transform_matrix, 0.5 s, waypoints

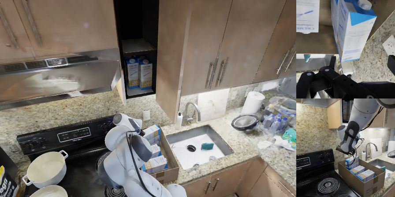R 658 51 261, 40 -46 -79, 88 44 19, 86. Camera -253 157 1198, 81 -15 -57, -18 -98 -1
matrix: -0.263 0.877 0.402 0.658 0.771 0.442 -0.459 0.051 -0.580 0.189 -0.792 0.261; gripper: 0.086

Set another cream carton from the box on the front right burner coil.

matrix: -0.303 0.929 0.214 0.704 0.803 0.370 -0.467 0.018 -0.513 0.030 -0.858 0.185
